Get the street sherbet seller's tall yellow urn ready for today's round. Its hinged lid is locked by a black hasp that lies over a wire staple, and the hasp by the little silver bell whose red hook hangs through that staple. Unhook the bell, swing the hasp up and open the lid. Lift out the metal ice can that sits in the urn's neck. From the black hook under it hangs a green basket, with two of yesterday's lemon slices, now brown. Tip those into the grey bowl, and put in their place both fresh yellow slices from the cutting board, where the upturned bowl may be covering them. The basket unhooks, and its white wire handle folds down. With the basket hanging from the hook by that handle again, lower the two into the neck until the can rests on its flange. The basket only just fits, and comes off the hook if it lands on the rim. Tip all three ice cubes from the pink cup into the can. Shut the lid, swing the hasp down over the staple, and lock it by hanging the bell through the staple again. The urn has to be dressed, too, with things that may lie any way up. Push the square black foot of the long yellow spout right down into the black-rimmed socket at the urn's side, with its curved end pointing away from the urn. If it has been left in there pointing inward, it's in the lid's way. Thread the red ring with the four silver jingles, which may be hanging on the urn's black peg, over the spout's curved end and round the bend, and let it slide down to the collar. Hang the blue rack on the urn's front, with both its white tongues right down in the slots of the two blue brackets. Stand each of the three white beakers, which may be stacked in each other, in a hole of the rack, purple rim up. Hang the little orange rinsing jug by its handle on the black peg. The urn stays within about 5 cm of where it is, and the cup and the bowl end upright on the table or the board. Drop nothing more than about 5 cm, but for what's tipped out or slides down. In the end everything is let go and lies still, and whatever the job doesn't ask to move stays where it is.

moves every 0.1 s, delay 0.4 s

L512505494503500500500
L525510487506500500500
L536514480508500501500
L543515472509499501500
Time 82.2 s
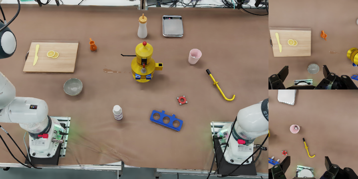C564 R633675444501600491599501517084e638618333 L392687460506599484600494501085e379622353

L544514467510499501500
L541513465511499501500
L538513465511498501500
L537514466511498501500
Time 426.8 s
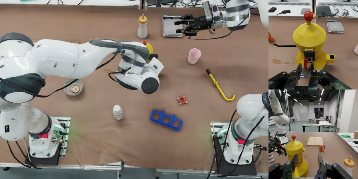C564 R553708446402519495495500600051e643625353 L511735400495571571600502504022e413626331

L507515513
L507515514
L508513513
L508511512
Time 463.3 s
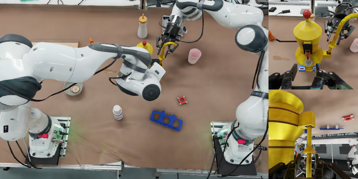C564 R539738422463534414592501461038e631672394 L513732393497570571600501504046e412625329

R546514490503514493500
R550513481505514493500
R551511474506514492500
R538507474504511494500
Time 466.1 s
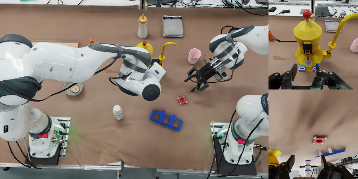C564 R576767384434568468540497409067e636621344 L513732393497570571600501504046e412625329

R508505490504506495500
R508505491504506495500
R508505491504506496500
R508505490503506496500
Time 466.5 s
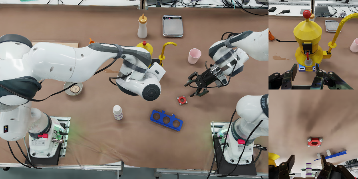C564 R576770378434570474535498406067e633620340 L513732393497570571600501504046e412625329

R508504492503505496500
R508502495503504496500
R508501498503503496500
R508500500503503496500
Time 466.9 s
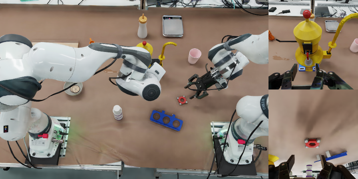C564 R576771376434571477532499405067e631619337 L513732393497570571600501504046e412625329

R508500500502503497500
R507500500502503497500
R507500499502503497500
R507500499502503497500
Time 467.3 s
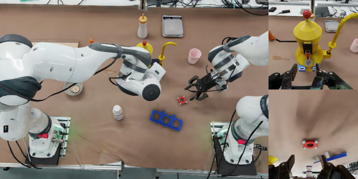C564 R576772374434572478531499405067e630619336 L513732393497570571600501504046e412625329

R507500499502503497500
R507500499502503497500
R507500499502503497500
R507500499502502497500
R505500499502501498500
R503500500
hold
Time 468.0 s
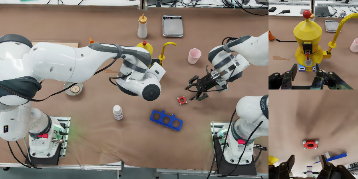C564 R577772374434573479530499405067e630619336 L513732393497570571600501504046e412625329

hold
hold
hold
R494511497
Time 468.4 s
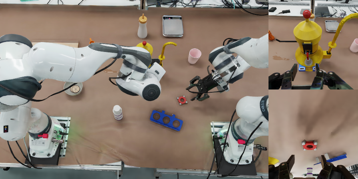C564 R578772374436574481529500404067e628619333 L513732393497570571600501504046e412625329

R489519495500499500500
R486524492499498500500
R482526490497497502500
R479524492496498503500
R478520497496500504500
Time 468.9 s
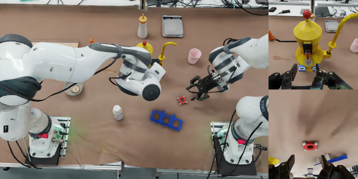C564 R578773375437575482528501404067e628619333 L513732393497570571600501504046e412625329

R479517500496501504500
R480514501497501504500
R482513501497500504500
R484511501498500503500
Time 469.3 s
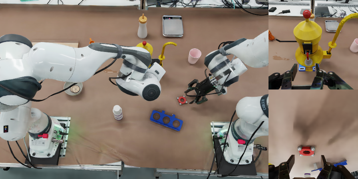C564 R577778371439577481531501405067e630620340 L513732393497570571600501504046e412625329

R484511501498500503500
R484511501498501503500
R486510501498501503500
R488508501497501503500
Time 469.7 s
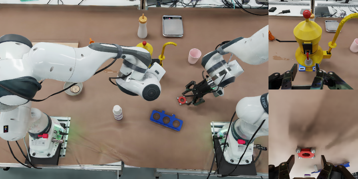C564 R574781371438576481531501405067e633623348 L513732393497570571600501504046e412625329

R489507502497501503500
R490506503497501502500
R491505504498501502500
R491505503498501502500
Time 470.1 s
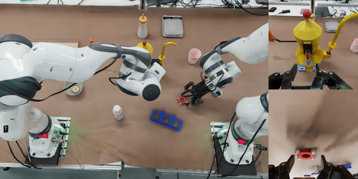C564 R572783370438576481531501405067e634624351 L513732393497570571600501504046e412625329

R491505503498500502500
R491505502498500502500
R491505502498500502500
R492505502498501502500
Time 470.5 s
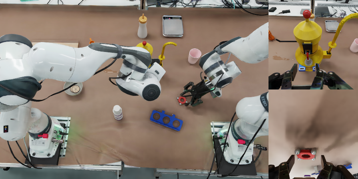C564 R572783370438576481531501405067e634624352 L513732393497570571600501504046e412625329

R492505503497501503500
R492505503497501503500
R492505502497501503500
R492505502497501503500
R492505502497501503500
R492505502497501503500
R492505503497501503500
R493505502498500502500
R495505500
R497505498
R497504497
R498504497
R498503497
R498503497
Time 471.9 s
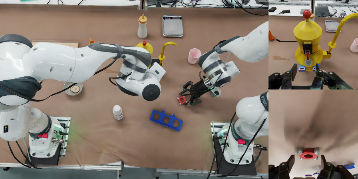C564 R570783372437575481530501405067e635625354 L513732393497570571600501504046e412625329

R498503497
R498503497
R498503497
R498503498
R498503499
R499502500
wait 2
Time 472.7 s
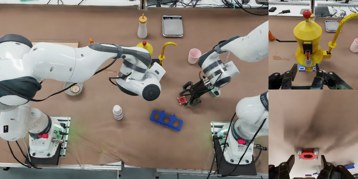C564 R570784371437575481530501405067e635626355 L513732393497570571600501504046e412625329

hold
hold
hold
hold
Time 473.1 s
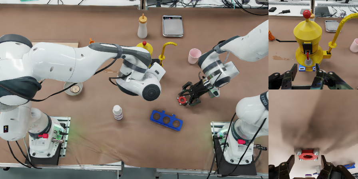C564 R569784371436575480530500405067e636626356 L513732393497570571600501504046e412625329

R501500499499500500495
R501500499499501500495
R500500499499501500493
hold
R500499499
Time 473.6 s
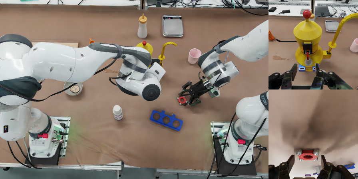C564 R569784371437575480531500405067e636626356 L513732393497570571600501504046e412625329

hold
R500499500499501500495
R500499500499501500495
R500499500499501500492
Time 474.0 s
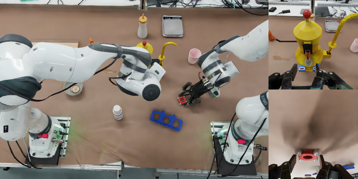C564 R570784371437575480531500405060e636627357 L513732393497570571600501504046e412625329

hold
R500499500499501500494
hold
R500498500499501500495
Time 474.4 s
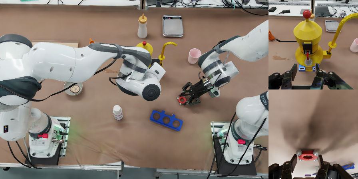C564 R570784371437575480531500405055e636627357 L513732393497570571600501504046e412625329

hold
R500498500500500501494
R500498499
R499498499500500501487
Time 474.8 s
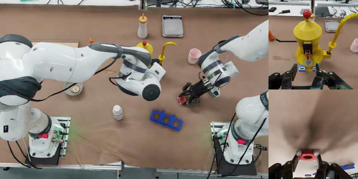C564 R570784371437575480531500405049e636627357 L513732393497570571600501504046e412625329

R499498499500500501488
R499498499500500501488
R499498499
R499498499
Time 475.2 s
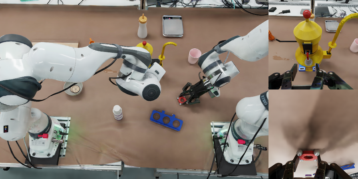C564 R570784371437575480530500405046e636627357 L513732393497570571600501504046e412625329

R499498499
R499498499
hold
hold
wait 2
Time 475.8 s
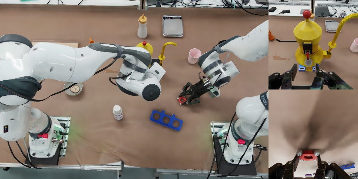C564 R570784371436574480530500405046e636627357 L513732393497570571600501504046e412625329

R501485499
R501470500
R501462506506497503490
R506458511512494505490
R508464513518492507490
